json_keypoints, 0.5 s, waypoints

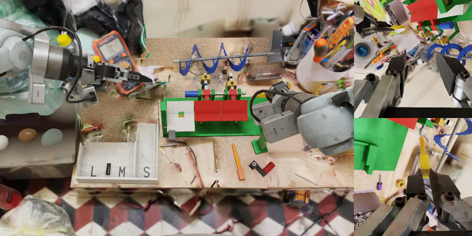R 512 -182 152, 64 7 -76, 69 38 62, 9. L 504 130 231, 12 -87 -49, 50 48 -72, 35. Camera 103 46 844, 44 1 -90, 1 -100 -1
{"right": {"points": [435.0, -190.7, 242.9, 502.2, -187.5, 142.5, 522.4, -176.3, 160.7]}, "left": {"points": [489.2, 233.8, 289.1, 517.5, 143.2, 210.7, 490.0, 116.9, 250.7]}}

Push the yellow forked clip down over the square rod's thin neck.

{"right": {"points": [464.5, -168.4, 245.0, 529.7, -168.0, 143.7, 538.7, -151.9, 151.6]}, "left": {"points": [489.4, 233.4, 289.6, 517.9, 142.8, 211.2, 490.1, 116.2, 251.7]}}
